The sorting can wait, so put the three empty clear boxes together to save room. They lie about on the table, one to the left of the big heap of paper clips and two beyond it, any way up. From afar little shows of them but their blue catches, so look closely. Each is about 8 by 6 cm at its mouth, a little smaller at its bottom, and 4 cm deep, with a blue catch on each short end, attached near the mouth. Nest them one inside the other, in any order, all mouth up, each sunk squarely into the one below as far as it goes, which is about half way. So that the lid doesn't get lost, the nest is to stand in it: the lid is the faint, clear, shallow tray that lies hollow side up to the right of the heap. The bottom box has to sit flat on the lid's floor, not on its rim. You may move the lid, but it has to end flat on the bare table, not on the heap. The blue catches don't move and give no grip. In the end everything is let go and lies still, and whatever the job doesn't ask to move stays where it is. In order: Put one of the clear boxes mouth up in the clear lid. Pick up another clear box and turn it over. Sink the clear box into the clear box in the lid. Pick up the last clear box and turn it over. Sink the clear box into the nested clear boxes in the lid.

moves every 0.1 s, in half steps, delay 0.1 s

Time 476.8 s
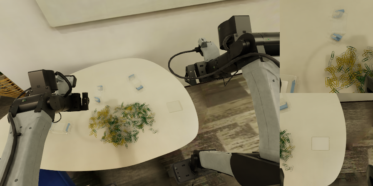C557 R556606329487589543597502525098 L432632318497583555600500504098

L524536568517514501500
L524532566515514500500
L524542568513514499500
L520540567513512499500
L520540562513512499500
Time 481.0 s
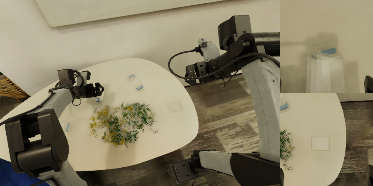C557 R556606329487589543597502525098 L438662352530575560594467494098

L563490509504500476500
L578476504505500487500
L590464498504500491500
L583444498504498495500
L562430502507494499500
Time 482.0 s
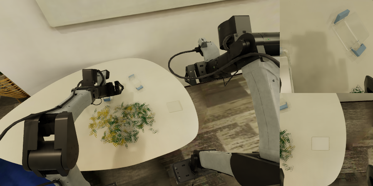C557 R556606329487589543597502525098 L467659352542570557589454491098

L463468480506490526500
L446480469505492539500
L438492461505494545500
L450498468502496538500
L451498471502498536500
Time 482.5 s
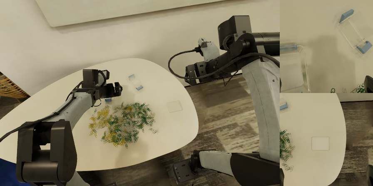C557 R556606329487589543597502525098 L463656349529574561595468493098

L452494474502498536500
L453492472503498534500
L462486478504498528500
L466486482503500525500
L468486482503500523500
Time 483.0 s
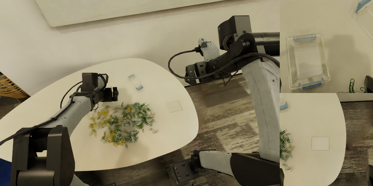C557 R556606329487589543597502525098 L457658345517577561599484493098

L469488481502498520500
L469488481502498520500
L470486483504498521500
L471484486505498519500
L477484488505498515500
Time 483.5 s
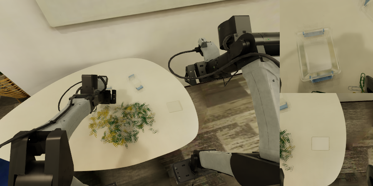C557 R556606329487589543597502525098 L454659342510579561599494492098

L481480494506498511500
L484478498505498509500
L486478498506498507500
L487478499506498507500
L487478499507498505500
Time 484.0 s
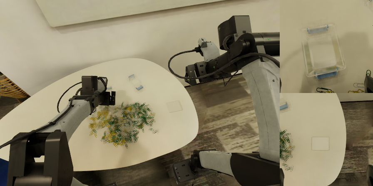C557 R556606329487589543597502525098 L453659341507579561600497492098

L487478499505498504500
L487478499505498504500
L490478498505498504500
L488478497505498504500
L490478498505498504500
L488478497505498504500
L490478498505498504500
L488478497505498504500
L488478497505498504500
L488478497505498504500
L490478498505498504500
L490478498505498504500
L490482498505498504500
L490488498
L491490496
L491490496
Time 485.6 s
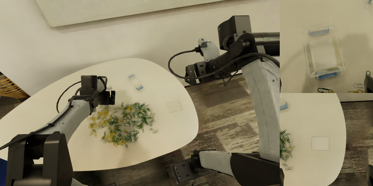C557 R556606329487589543597502525098 L453658341507578562600498492098

L491490496
L490488498
L492486499
L491488501
L492492499
L492494499
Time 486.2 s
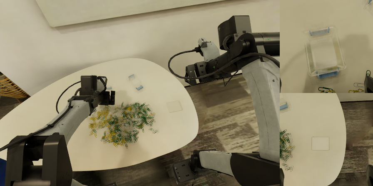C557 R556606329487589543597502525098 L453658341506578562600499492098

L494494500
L496506516501486503500
L498518532501476503500
L498532547502468501495
L500538552500468500495
L497526544503472499490
L492516540504478500490
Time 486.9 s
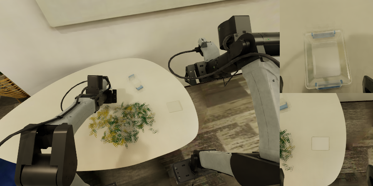C557 R556606329487589543597502525098 L453663345498579561600501503092

L492510536504484500492
L492514534504488500500
L496514526503492499500
L497514523503494499500
L497512523
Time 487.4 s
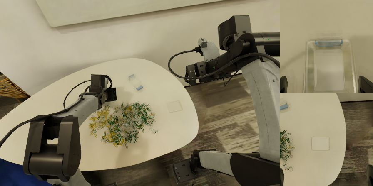C557 R556606329487589543597502525098 L452666349494578562600501509083

L498512525
L496514526
L496514526
L495512522
L498506516
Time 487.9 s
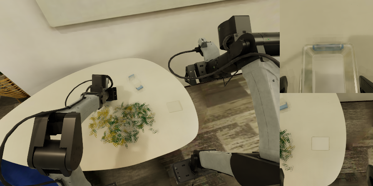C557 R556606329487589543597502525098 L452668352494578562600501509083

L496504514
L496502514
L496502514
L495504511
L495504511
L495504511
L495506511
L495504511
L495504511
L498506510
L498506510
L497506512
L495506511
L495506511
L495504511
L496504509
L496504509
L496504509
L496506509
L496506509
L496504509
L496504509
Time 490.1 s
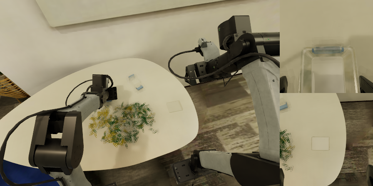C557 R556606329487589543597502525098 L452669353494578563600501509083

L496502509
L497504507
L497504507
R527500492500514500500 L497504507500496500495
R553500483500526500500 L497504507500496500495
R576500473500540500500 L497504507500496500490
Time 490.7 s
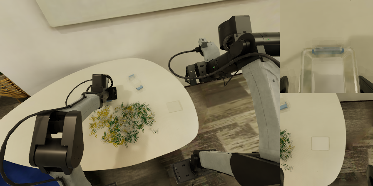C557 R557606329488590543597502523098 L452669353494578563600501509080

R586494466502546501500 L497504507500496500490
R558492470503532499500 L497504507500496500490
R557494472500532500500 L498504506498498499490
R560498471498534499500 L497502501500498500490
R577500467497542501500 L498500499500500500490
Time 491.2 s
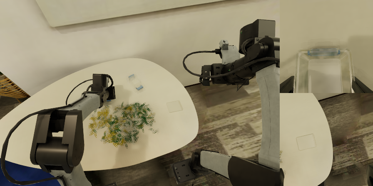C557 R571606325499589545600501499098 L452669354493578563599500511062

R583500463500546500500 L499502497498500499490
R582498460500546500500 L499502497498500499490
R581498462500546500500 L499502497498500499495
R577496465500544500500 L501472492504500500495
R572496467500542500500 L502442486509500499495
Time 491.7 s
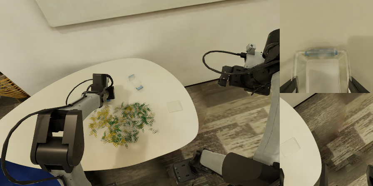C557 R588606319512590543595502469098 L452669354493578563599500511057

R552496478500530500500 L502436486511500500505
R549496481500528500500 L506414481515504500500
R553496483501528498500 L514408476515508500500
R560492480501532498500 L519410469513510499500
R569490479502538496500 L544428473510526502500
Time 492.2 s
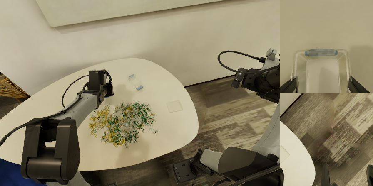C557 R599607314520590538587502450098 L452656353493572569599499511057

R578488480503540497500 L566450478507540503500
R557488487503530497500 L581480482502552505500
R535486495504518495500 L589494483500560506500
R514484502504508495500 L590496486500562506500
R507484503505504493500 L593494489500564506500
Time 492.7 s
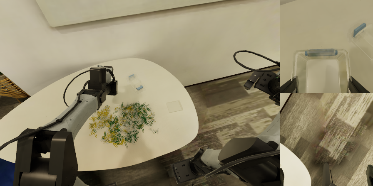C557 R609608310526591532576501434098 L462649352507568573600501490057

R507484503505504493500 L596492492502564505500
R507486505504502495500 L597492497502566505500
R505486504504502495500 L596496494502566505500
R505486504504502495500 L594498492500566504500
R505486504504502495500 L595498490500566504500
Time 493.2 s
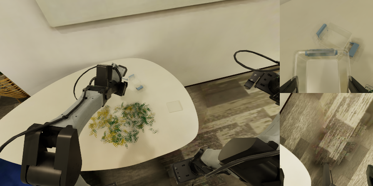C557 R609608310527591532575501434098 L477647353529568567590504457057

R505486504504502495500 L598498489500566504500
R505486504504502495500 L597500486500566504500
R505486504504502495500 L596500484500566504500
R503490503 L593502480500566504500
R501494503 L591502479500566504500
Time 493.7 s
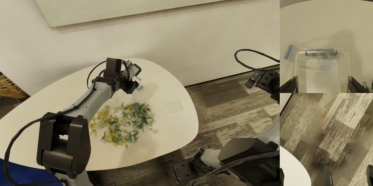C557 R610606310528590533574501433098 L493647356548568555570508429057

L591502475498566504500
L591502473497566503500
L589512468495564502500
L583522463492558503500
L567528459488550502500
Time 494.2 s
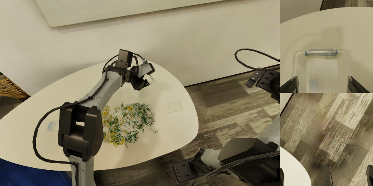C557 R610606310529590533574501433098 L509646358561569538542512410057

L549536455487536501500
L533534457487524499500
L523532460487516499500
L522528468488514497500
L520534467486512496500
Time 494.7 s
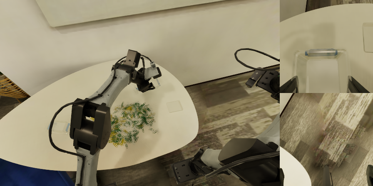C557 R610606310529590533574501433098 L516650355564572527529511405057

L519534469486510496500
L519530469488510497500
L519528469488510497500
L517530470488510497500
L514528471488508497500
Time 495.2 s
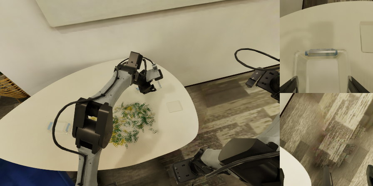C557 R610606310529590533574501433098 L518653354563573525527509404057

L511522474488508497500
L511518474491508496500
L510516476491508496500
L510516476491508496500
L510516476491508496500
L510516476491508496500
L510516476491508496500
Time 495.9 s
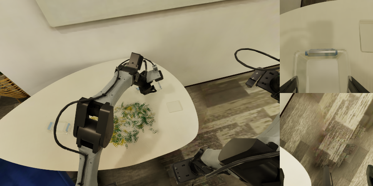C557 R610606310529590533574501433098 L518655354563574524527508404057

L510514476491508496500
L506512481493506497500
L503506488
L501502492
L500500494
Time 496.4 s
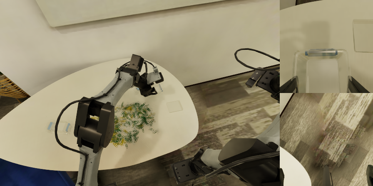C557 R610606310529590533574501433098 L519657351565573519525504403057

L500500496
L500498496
L500498496
hold
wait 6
L500496500
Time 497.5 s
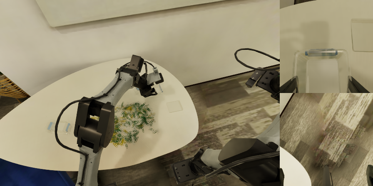C557 R610606310529590533574501433098 L519657351565573518524503403057

L500496500
L525496487
L553498472502502501500
L549496475
L561482478507500499500
L560474486512494498500
L563472483512492498500
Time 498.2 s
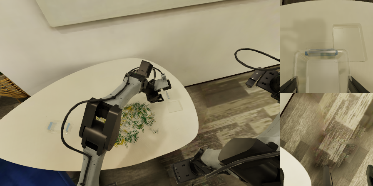C557 R610606310529590533574501433098 L529662343566574511518499402057

L568466483512492498500
L574458483514492497500
L567456489514492497500
L546458500514490497500
L531468509512488498500
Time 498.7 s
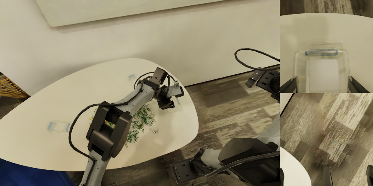C557 R610606310529590533574501433098 L543663334566575510515499401057

L523474512512488498500
L521480511509490499500
L517482511509490499500
L512486512507492499500
L506492516506492500500
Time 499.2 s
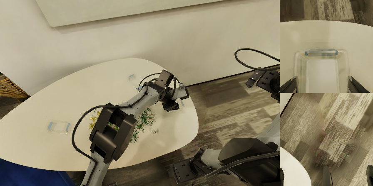C557 R610606310529590533574501433098 L547663332565575511516500401057

L501498518506490502500
L499506517504490502500
L499510517503492503500
L500516515503492503500
L500514515503492503500
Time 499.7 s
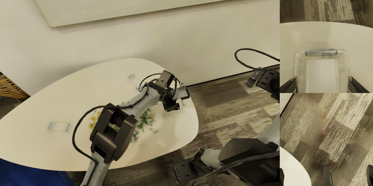C557 R610606310529590533574501433098 L548664332565575511517500401057

L500512515503492503500
L500508515504492502500
L500508515504492502500
L500506515504492502500
L500506515504494502500
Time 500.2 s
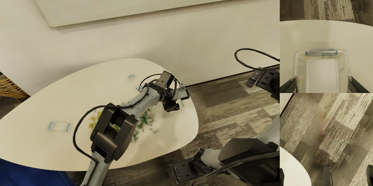C557 R610606310529590533574501433098 L548665332565575511517500401057

L502506516504492502500
L502506516504492502500
L502506516504492502500
L500506515504494502500
L500506515503494503500
L501504513503494503500
L501502513504494502500
L501496513504494502500
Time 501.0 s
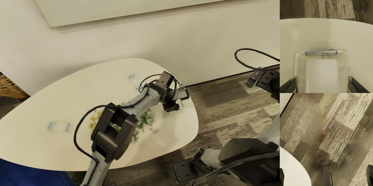C557 R610606310529590533574501433098 L548666332564576512518500402057

L502496512
L502496512
L502496512
L502496512
L502496512
L502494512
L502494510
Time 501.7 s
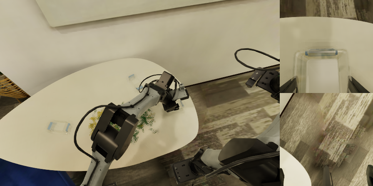C557 R610606310529590533574501433098 L547666333563576513519501402057

L503494508
L504494506
L504494506
L504494506
L504494506
L505500504
L505506504500500500500
L503508503
L503514503
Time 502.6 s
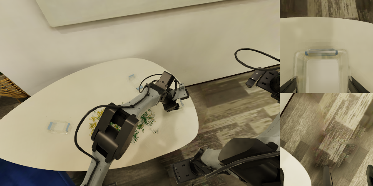C557 R610606310529590533574501433098 L548667333563576514520501402057

L503512503497500501500
L503510503
L503512503
L500500500
hold
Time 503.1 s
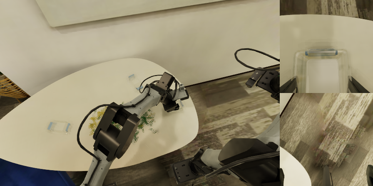C557 R610606310529590533574501433098 L548668334563577513520501402057

hold
hold
L500500500500500500528
L500500500500500500528
L499500497500500500517
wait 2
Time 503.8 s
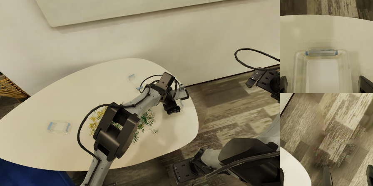C557 R610606310529590533574501433098 L548668334563577513520501402084

hold
L484484496
L471468492
L453446487
L442420482
L439402490
L440402492506502496500
L459434489502504496500
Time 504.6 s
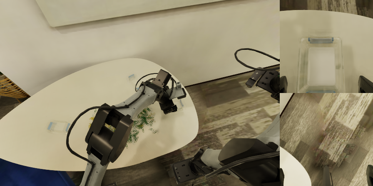C557 R610606310529590533574501433098 L541661333561578514522500402084

L475466481499506497500
L486486481496506498500
L490486483498506499500
L490482487499506497500
L491480490502506496500
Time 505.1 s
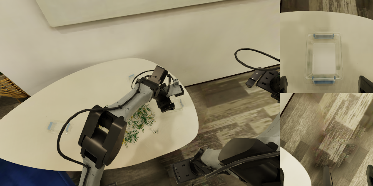C557 R610606310529590533574501433098 L538657332561578514522500402084

L493480491502506496500
L493480491502504496500
L493478491502504496500
L493478491502504496500
L492478492502504496500
L492478492502504496500
L492478492502504496500
L492478492502504496500
L494478493502504496500
L494478493
L495480496
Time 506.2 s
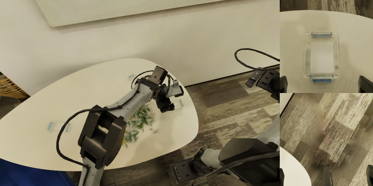C557 R610606310529590533574501433098 L538657331561578513521500402084

L495484496
L494488498
L494490498
L494488498
L494488498
L494488498
L494488498
L494488498
L496490498
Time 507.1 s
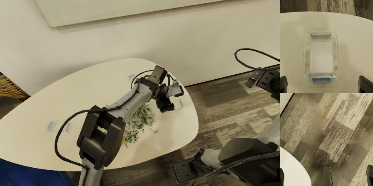C557 R610606310529590533574501433098 L538656331562577513520500402084

L498492499
hold
hold
hold
L486480496502492496514
L472460495504484495514
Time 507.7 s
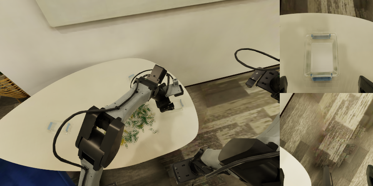C557 R610606310529590533574501433098 L537655331562577513520500402087

L451458493502468494509
L438458502503454493500
L429476505502444496500
L424492512498438499500
L423496513496436498500
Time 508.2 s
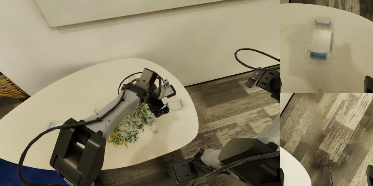C557 R610606310529590533574501433098 L526649325561576523538498407098

L422494515496434498500
L418492514498434499500
L418490514498434499500
L417490513498434499500
L415494512496432498500
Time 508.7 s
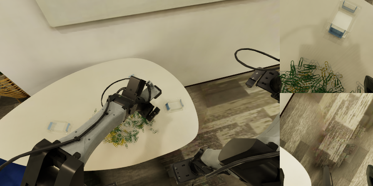C557 R610606310529590533574501433098 L510648321549578538567494426098

L412496509496432498500
L411496506496432498500
L411496506496434500500
L410496504496434500500
L407502500493434501500
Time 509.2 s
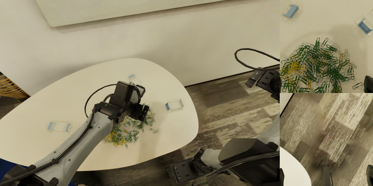C557 R610606310529590533574501433098 L495646319534579551589491455098

L404506492490432502500
L402506492490432502500
L402506490490432502500
L401506487490434502500
L400508484490434504500
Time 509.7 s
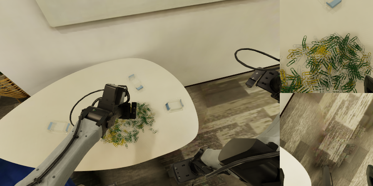C557 R610606310529590533574501433098 L479645317516581556599488489098

L400508484490434504500
L401508483490434504500
L400508480490434504500
L400504480490434504500
L400502480489434506500
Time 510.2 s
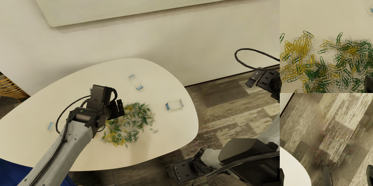C557 R610606310529590533574501433098 L463645314497585553596487525098

L402498481489434506500
L403492483491434505500
L402490485493434506500
L402494485491436507500
L403498483488436508500
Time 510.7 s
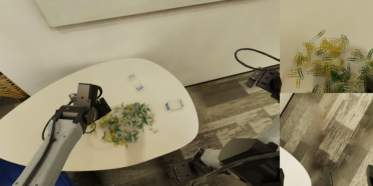C557 R610606310529590533574501433098 L447645309481588543580489559098

L403498483488436508500
L404498480488436508500
L403498477488436508500
L403498477486438507500
L404498475486438507500
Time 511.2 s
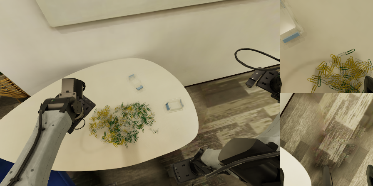C557 R610606310529590533574501433098 L431644306469591529553492584098

L404500475486438507500
L407512474485442509500
L412520476485448509500
L422526478485456509500
L445516486488470508500
